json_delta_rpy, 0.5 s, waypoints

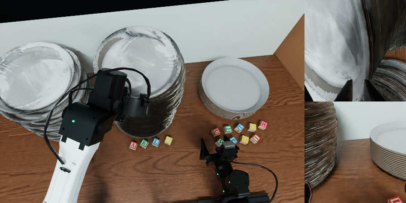R 243 -235 176, 99 6 -8, 6 -100 -6, 92. L 361 92 384, 66 -11 -74, -70 26 -66, 14. Camera 54 11 912, 46 -3 -89, -10 -99 -2

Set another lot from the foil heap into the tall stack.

{"right": {"position": {"x": 0.0, "y": 0.0, "z": 0.2}}, "left": {"position": {"x": -22.0, "y": 65.9, "z": 30.6}, "rotation": {"roll": -1.1, "pitch": -0.2, "yaw": 9.6}, "grip": 0.14}}
